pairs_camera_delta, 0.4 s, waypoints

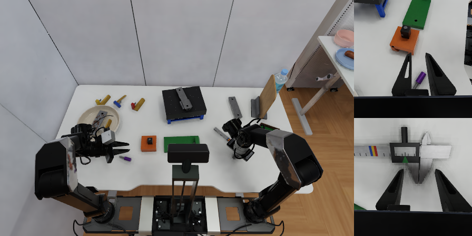R 281 159 891, 17 39 91, 69 61 -39, 54. L -215 125 821, 84 4 55, 31 79 -53, 25. Camera 853, 1 -55 -83

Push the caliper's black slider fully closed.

R: position x=+1 y=+7 z=+10 rotation rx=-0.4 ry=-0.2 rz=+0.6 grip=-1 | L: position x=+0 y=+0 z=+0 grip=+1
